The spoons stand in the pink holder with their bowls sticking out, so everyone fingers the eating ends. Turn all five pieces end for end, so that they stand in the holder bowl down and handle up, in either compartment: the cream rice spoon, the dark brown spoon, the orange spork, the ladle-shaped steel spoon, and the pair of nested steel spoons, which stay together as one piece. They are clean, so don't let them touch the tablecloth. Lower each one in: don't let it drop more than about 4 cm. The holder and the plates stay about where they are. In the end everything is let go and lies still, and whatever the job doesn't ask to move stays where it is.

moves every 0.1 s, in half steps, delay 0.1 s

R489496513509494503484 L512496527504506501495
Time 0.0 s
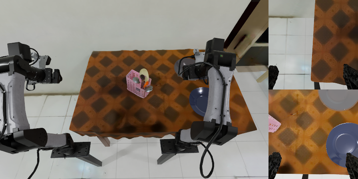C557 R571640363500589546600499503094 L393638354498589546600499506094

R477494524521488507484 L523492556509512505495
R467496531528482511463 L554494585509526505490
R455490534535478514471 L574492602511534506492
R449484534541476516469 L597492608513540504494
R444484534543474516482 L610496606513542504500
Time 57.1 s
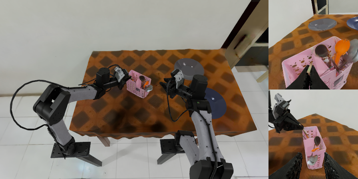C557 R533647361431526567570501572034 L490670385580526554551517416004

L488464498513496479498
L487468500511496480498
L489470503508496482498
L489474503506496483498
L489478501506496483498
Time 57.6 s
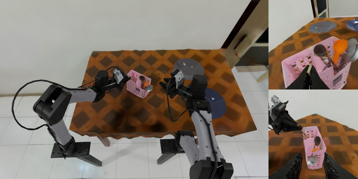C557 R533647361431526567570501572034 L490671383581521554551519416004

L489480501505496485498
L492478499503496486498
L494476498502496488498
L494478500502496488498
L494478500502496488498
L491478501502496488498
L491478501502496488498
L491478501502496488498
L493478502502496488498
L493478502502496488498
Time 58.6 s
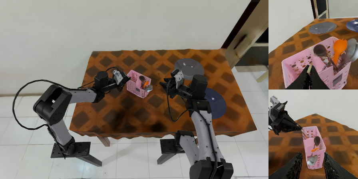C557 R533647361431526567570501572034 L489671383582520554551519416004

L496478501502496488498
L495478503501496490498
L495478503501496490498
L492478504501496490498
L495478503501496490498
L495478503501496490498
L495478503501496490517
L492478504501496490517
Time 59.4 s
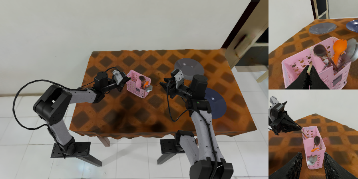C557 R533647361431526567570501572034 L489671383582519555551519416005

L493478502501496490512
L495478503501496490500
L497476503501496490500
L497476503503496491500
L487444500509496484500
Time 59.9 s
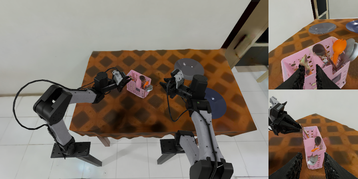C557 R533647361431526567570501572034 L489671383582519555552518416019

L476414496516494478500
R499510510491504489512 L469396486520494477500
R499520523482506479512 L461376479522492478500
R494518538473504466520 L463392473515498482509
R488512549469502454515 L466422468504502487509
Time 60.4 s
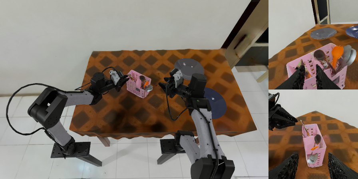C557 R532649363432532566570502572048 L486663380582512556554520418021

R482512547468498443511 L466458468494504492510
R480522542465494434500 L466482463487504496505
R480530529466488425500 L464486463485504495500
R480540521465484421500 L462482462485502493500
R483548507466480419500 L462480462485502493500
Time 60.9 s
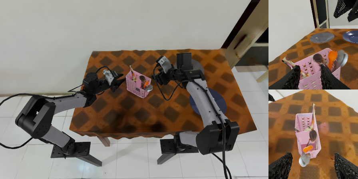C557 R524650376444564552564494577062 L481657374583510555553517417032

R488550498468476418500 L462484462485502493500
R491548489470470418500 L462492462485502493500
R494546481473466417500 L462500462483502494500
R496542475474464420500 L466506463481502494500
R497540472475462422500 L468506464481502494500
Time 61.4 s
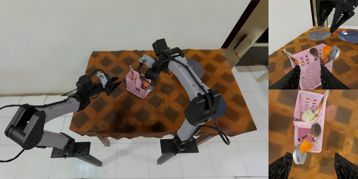C557 R515658381470590532542483589062 L474658368583513554553510416032

R505540472476468431500 L473510468481502494500
R511542474477472442500 L473512472482502496500
R523548470477482455500 L478510478484500497500
R527550471476490465500 L481508481487500496500
R527540471480494472500 L487502483489500494500
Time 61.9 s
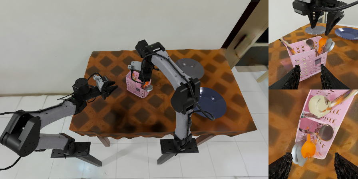C557 R511667381493598518521484597062 L470662363583519552553502415032

R524536472482496477500 L487498487493500496500
R516516478489496484500 L489490494
R512502483494498487500 L491484501501496496500
R511500485495498490500 L494482500
R511500485495498490500 L494482500
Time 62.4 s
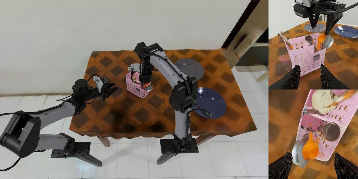C557 R512670380496599515520487597062 L469664362583520551553500415032

R509500484495498490500 L494482500
R509500484495498490500 L494482500
R511500485496498488500 L494482500
R511500485496498488500 L494482500
R511500485493498489500 L494484500
R509500484495498490500 L494490500
R511500485496498488500 L495496503
R511500485495498490500 L497502503
R509500484495498490500 L497502503
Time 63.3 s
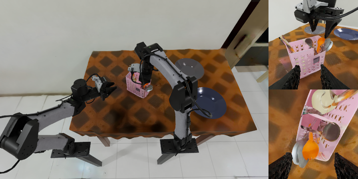C557 R512670380496599515520487597062 L469661362584518552553500415032

R509500484496498488500 L497502503
R511500485496498488500 L497502503
R511500485493498489500 L497502503
R509500484495498490500 L497502503
R509500484496498488500 L497502503
R511500485496498488500 L497502501
R511500485495498490500
R511500485495498490500
R518510477489494482500
R527520471485492474500
R529528476485494474500
R530536480485494476500
R527542482484494478500
R525548483482494479500
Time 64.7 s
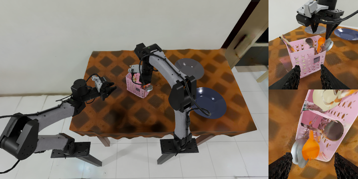C557 R513672380500599512518488598062 L468662362583518552553500415032

R521548486482496479500
R519546487484496480500
R520534485485498482500
R520528485487498483500
R520526485489498484500
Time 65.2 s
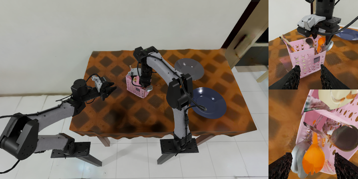C557 R514679380504600506516494598062 L468662362583518552553500415032

R520524485489498484500
R520522485488498485500
R520520485490498486500
R515514486491498489500
R510510489494498494500
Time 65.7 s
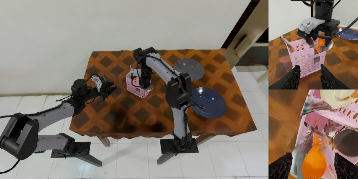C557 R514681379505600504516496599062 L468662362583518552553500415032

R509508490494498494500
R510508489494498492500
R512506489494498492500
R512506489494498492500
R513506487494498492500
R513506487492498491500
R513506487492498491500
R513506487492498491500
R513506487492498491500
R513506487492498491500
R513506487494498492500
R511504487494500492500
